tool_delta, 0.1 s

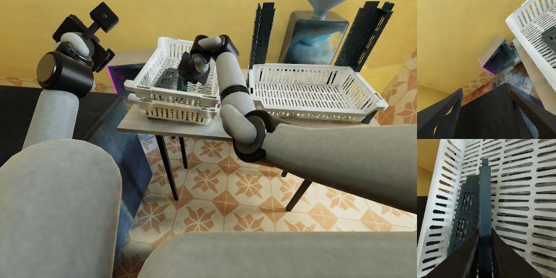R -89 321 632, -51 62 60, 80 59 7, 15. L -308 178 541, -12 27 96, 63 76 -13, 66. Base. Camera 429, 0 71 70, 100 1 0

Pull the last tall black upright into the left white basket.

R495503503500498501532 L500500500500500500501 B500500500
